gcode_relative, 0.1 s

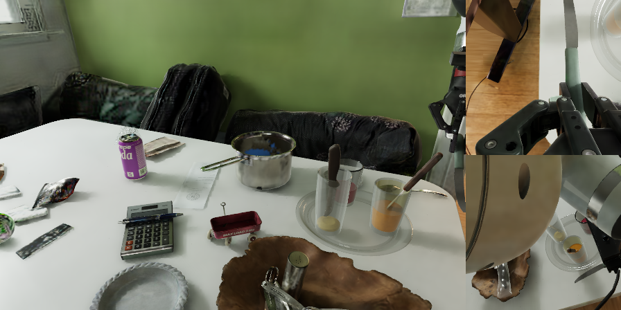R 380 -144 164, -13 27 -95, 91 41 -1, 19. Camera 229 557 428, 71 -56 -43, -63 -78 -3

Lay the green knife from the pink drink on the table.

G91 G1 X0.3 Y2.2 Z-14.5 A2.5 B1.0 C-0.6 S0.1
